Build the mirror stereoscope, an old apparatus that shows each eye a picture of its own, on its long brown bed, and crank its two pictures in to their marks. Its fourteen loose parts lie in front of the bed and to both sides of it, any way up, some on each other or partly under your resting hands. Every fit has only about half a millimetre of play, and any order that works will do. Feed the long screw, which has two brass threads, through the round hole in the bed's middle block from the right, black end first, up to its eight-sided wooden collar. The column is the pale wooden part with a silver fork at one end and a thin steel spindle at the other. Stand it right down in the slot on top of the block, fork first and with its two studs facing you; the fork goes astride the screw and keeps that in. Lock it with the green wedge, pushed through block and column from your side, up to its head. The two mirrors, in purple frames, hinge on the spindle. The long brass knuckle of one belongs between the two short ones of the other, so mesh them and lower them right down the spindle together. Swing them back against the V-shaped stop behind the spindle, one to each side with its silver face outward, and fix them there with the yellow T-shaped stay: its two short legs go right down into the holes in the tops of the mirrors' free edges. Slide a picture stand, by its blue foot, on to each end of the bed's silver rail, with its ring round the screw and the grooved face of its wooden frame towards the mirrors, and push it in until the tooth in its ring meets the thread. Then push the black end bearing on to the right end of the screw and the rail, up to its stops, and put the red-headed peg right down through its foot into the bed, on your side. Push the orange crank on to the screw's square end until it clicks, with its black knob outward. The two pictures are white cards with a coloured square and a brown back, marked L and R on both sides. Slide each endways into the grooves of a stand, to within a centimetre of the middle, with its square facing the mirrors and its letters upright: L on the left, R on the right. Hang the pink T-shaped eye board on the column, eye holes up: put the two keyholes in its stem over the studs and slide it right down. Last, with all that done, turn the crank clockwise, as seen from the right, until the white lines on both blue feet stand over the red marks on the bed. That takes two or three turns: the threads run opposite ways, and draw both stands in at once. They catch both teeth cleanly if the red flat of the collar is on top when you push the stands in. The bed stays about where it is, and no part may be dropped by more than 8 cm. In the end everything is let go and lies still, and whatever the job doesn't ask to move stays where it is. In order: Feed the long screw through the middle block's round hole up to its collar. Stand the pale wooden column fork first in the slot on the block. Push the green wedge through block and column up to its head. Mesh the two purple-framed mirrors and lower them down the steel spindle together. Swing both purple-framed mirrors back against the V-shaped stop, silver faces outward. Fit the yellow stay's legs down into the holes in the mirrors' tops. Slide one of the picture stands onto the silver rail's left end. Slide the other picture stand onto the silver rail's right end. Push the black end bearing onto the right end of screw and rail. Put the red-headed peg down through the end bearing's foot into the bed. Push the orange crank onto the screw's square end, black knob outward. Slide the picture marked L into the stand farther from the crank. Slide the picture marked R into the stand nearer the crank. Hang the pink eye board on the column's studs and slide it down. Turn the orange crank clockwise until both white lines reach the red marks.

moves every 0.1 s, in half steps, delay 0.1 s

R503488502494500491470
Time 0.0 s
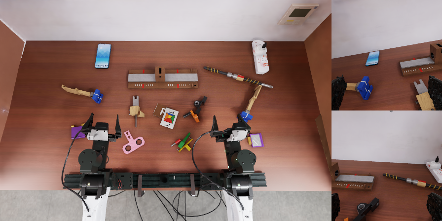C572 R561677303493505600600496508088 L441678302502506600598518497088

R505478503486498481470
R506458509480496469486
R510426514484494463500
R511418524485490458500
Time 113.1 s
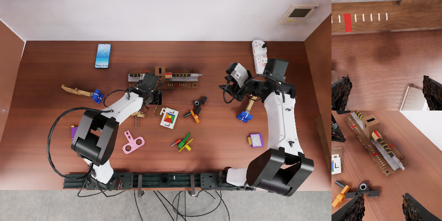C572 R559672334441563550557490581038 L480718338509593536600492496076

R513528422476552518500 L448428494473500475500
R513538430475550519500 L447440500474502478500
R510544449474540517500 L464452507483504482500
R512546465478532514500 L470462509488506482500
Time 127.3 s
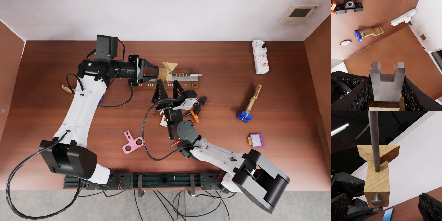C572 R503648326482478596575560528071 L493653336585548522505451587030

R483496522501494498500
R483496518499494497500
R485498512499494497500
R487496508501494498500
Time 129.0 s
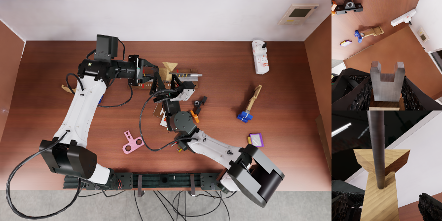C572 R500646332479477595574560530071 L492653336585548523505451587030

hold
hold
R500500500499500502460
R500500500499500502460
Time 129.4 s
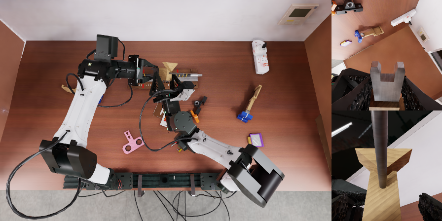C572 R500646332479477595574560531061 L492653336585548523505451587030

R501498498499500502460
R501498498502500501469
R503498499502502501477
R503498499500502500478
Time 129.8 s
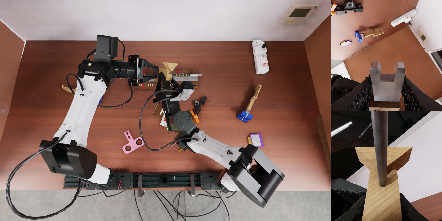C572 R499646332478478595574560531024 L492654336585548523505451587030

R503498499500502500478
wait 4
L500500500498500499514
L500500500498500499514
L500500500498500499512
hold
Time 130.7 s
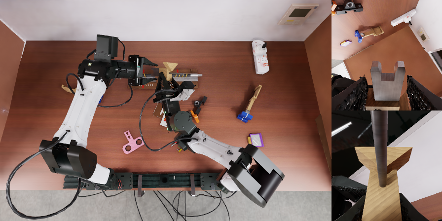C572 R500646332479478595574560531024 L493653336585548522505451587042

hold
hold
L473482501504498501500
L443462503508496503500
L444460501511498502500
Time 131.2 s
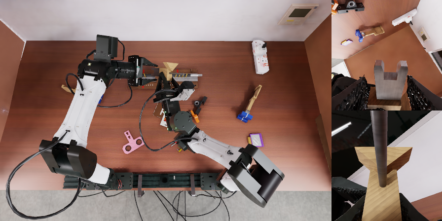C572 R500646332479478595574560530024 L491654335585549521504453588042

L459460504514500500500
L480476494507504500500
L482480491
L482480495506502499500
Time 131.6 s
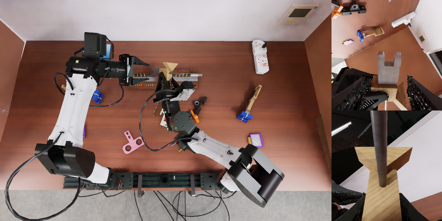C572 R500646332479478595574560530024 L485650334584549522504453588042

L485484497
L490482501507500500500
L493482503507500500500
L493482503
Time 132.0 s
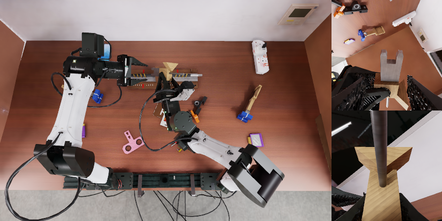C572 R500646332479478595574560530024 L484650334585549522504453588042

L493482503
L493482503
L494488501
L497492501
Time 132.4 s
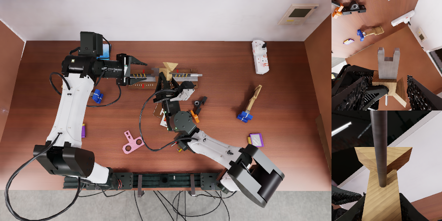C572 R500646332479478595574560531024 L483649334585548523504452587042

L498496499
L500496500
hold
hold
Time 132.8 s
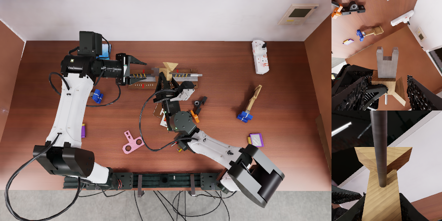C572 R500646332479478595574560531024 L483649334585548523504451587042

L499508512508506503508
L498520525517510504508
L498530535528516509505
L498544539534520511500
L497546541539524514500
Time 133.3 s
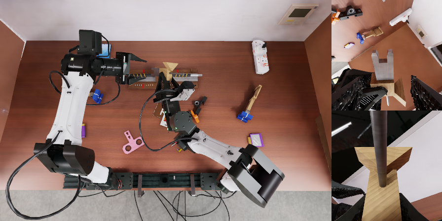C572 R500646332479478595574560531024 L483649337585548523510443582050

L495542540542526513500
L496542538544526513500
L497540537546528514500
L497538534546528514500
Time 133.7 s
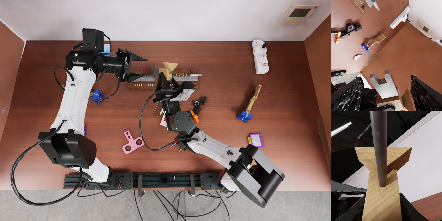C572 R500646332479478595574560531024 L482654342585548523523429566051

L497540534546528514500
L495540533547528512500
L495538533549528513500
L495540533549528513500
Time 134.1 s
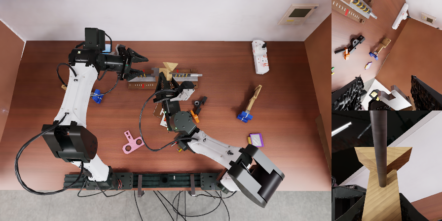C572 R500646332479478595574560531024 L481658346585548522535418545051

L496542535549528513500
L496546535547528512500
L496548535547528512500
L496548535547528512500
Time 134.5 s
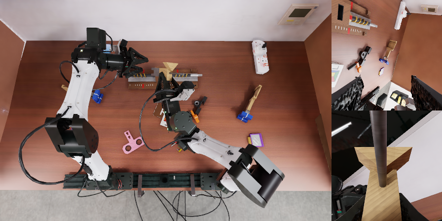C572 R500646332479478595574560531024 L480663350585548523545413519051

L494548534547528512500
L495548533547528512500
L495550533547528512500
L496550531547528512500
